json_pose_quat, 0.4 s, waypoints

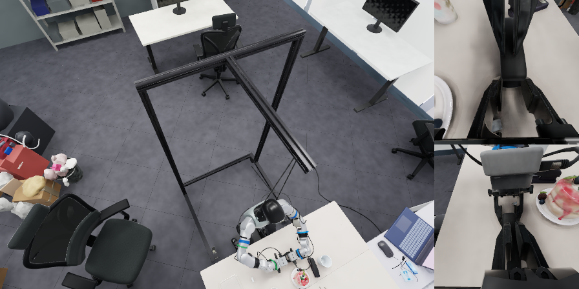R 297 1 63, 12 80 -59, 99 -15 -1, 8. L 297 28 12, -11 -75 -65, -99 14 1, 31. Camera 138 -433 1800, -44 23 -87, 47 88 0
{"right": {"position": [0.297, 0.001, 0.063], "rotation": [0.297, -0.679, -0.579, -0.341], "gripper": 0.008}, "left": {"position": [0.297, 0.028, 0.012], "rotation": [0.318, 0.596, -0.686, 0.270], "gripper": 0.031}}

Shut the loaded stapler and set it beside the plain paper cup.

{"right": {"position": [0.290, -0.026, 0.085], "rotation": [0.301, -0.661, -0.612, -0.314], "gripper": 0.052}, "left": {"position": [0.296, 0.029, 0.010], "rotation": [0.319, 0.599, -0.685, 0.266], "gripper": 0.018}}
